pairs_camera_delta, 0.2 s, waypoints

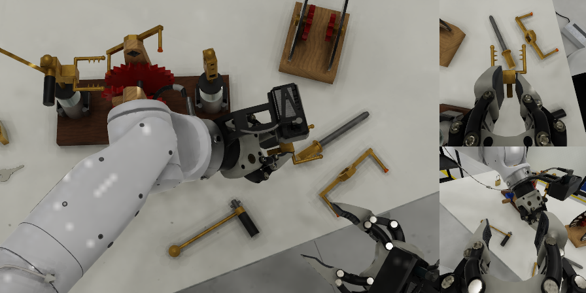R 122 102 734, -85 -48 20, 50 -86 10, 64. L 91 3 886, 75 0 67, 21 95 -23, 17. Camera 925, 0 -31 -95

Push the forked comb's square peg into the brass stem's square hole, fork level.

R: position x=+3 y=-30 z=+9 rotation rx=+4.5 ry=+3.5 rz=-7.5 grip=+1 | L: position x=-21 y=-2 z=-27 rotation rx=+6.8 ry=+3.5 rz=+4.1 grip=-17
